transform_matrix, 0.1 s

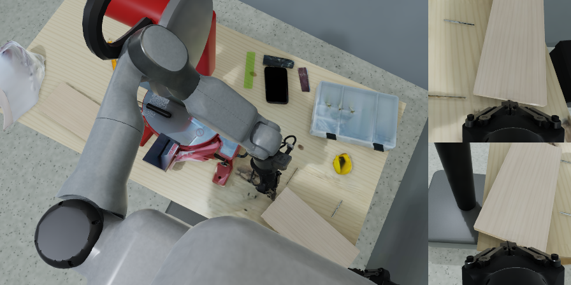R 184 -398 34, 9 50 -86, 99 5 14, 0. L 274 -109 34, -30 -44 -84, -95 18 25, 0. Camera 100 19 1022, 25 13 -96, 44 -90 0
right matrix: -0.114 0.989 0.094 0.184 0.862 0.051 0.504 -0.398 0.493 0.139 -0.859 0.034; gripper: 0.000
left matrix: -0.041 -0.953 -0.301 0.274 -0.879 0.178 -0.443 -0.109 0.476 0.247 -0.844 0.034; gripper: 0.000

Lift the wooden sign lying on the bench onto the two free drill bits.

right matrix: -0.124 0.987 0.097 0.187 0.850 0.055 0.524 -0.389 0.512 0.148 -0.846 0.038
left matrix: -0.042 -0.948 -0.315 0.266 -0.868 0.191 -0.458 -0.116 0.495 0.254 -0.831 0.039
